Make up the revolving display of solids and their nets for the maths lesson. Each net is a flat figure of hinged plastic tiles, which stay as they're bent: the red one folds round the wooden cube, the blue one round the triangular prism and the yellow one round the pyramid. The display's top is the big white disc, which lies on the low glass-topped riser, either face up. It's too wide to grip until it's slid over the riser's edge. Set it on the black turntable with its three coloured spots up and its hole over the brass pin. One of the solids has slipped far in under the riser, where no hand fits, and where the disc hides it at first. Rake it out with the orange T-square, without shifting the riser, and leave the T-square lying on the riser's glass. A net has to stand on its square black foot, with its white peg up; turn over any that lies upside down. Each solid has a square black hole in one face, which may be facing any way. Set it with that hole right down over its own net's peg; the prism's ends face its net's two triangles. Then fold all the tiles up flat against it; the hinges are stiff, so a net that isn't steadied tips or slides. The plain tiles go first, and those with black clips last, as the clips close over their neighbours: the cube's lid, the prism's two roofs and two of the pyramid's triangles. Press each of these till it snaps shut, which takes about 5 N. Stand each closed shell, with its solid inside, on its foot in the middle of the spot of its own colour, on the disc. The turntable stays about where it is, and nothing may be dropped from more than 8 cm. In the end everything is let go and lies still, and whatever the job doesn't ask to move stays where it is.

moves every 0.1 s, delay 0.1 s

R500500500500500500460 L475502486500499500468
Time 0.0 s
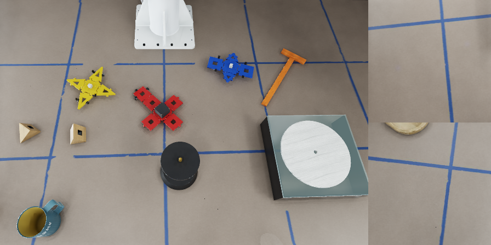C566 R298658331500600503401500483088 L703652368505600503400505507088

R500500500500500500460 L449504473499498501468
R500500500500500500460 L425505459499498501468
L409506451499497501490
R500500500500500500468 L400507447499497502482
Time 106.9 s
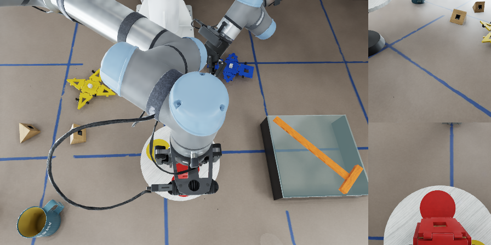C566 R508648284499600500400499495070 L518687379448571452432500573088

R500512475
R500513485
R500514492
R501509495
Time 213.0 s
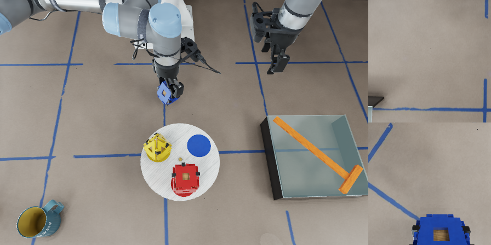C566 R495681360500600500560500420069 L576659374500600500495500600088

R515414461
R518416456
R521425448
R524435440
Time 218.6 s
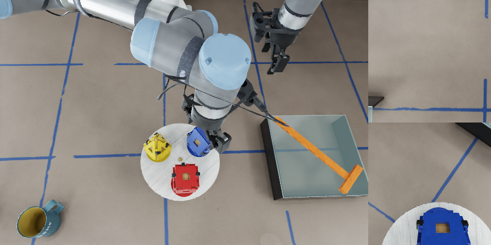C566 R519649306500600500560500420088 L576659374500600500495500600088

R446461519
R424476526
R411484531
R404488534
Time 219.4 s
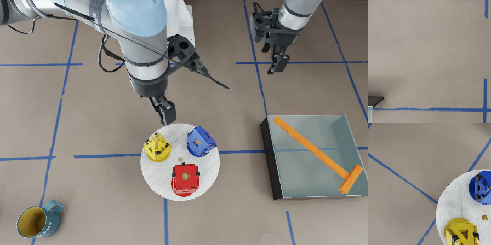C566 R485637318500600500560500420088 L576659374500600500495500600088

R398492537
R398492537
R399492537
R423494528
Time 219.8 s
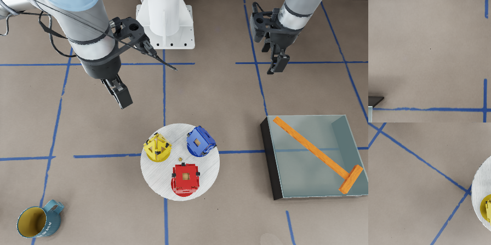C566 R460635327500600500560500420088 L576659374500600500495500600088

R448495519
R471497511
R485498505
R493498502
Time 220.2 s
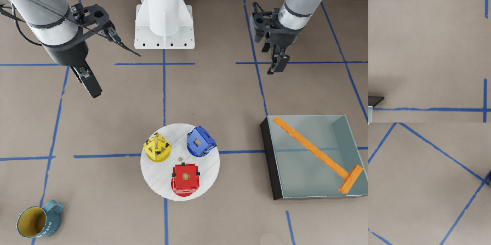C566 R445634332500600500560500420088 L576659374500600500495500600088

R497499501
hold
hold
hold
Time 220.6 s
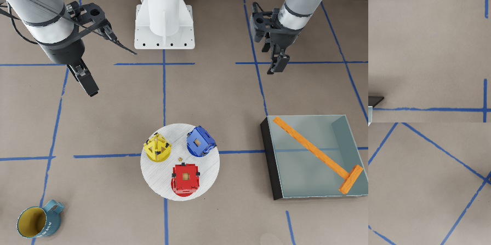C566 R444634333500600500560500420088 L576659374500600500495500600088

hold
hold
hold
hold
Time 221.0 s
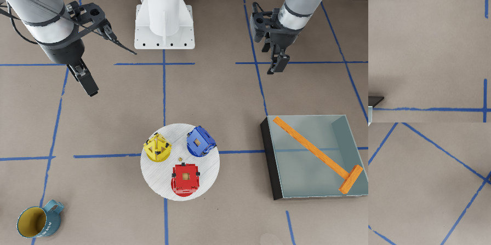C566 R444634333500600500560500420088 L576659374500600500495500600088

hold
hold
hold
hold
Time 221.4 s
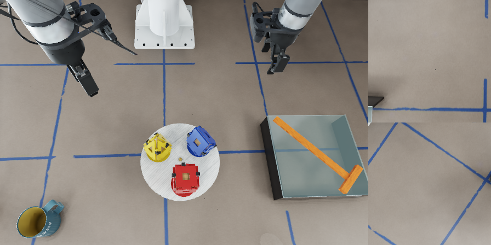C566 R444634333500600500560500420088 L576659374500600500495500600088

hold
hold
hold
hold
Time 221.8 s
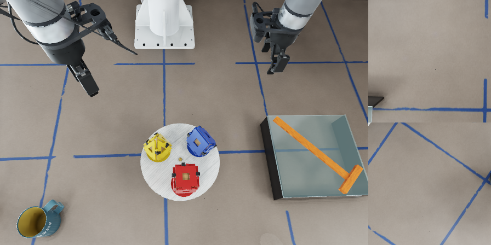C566 R444634333500600500560500420088 L576659374500600500495500600088

done
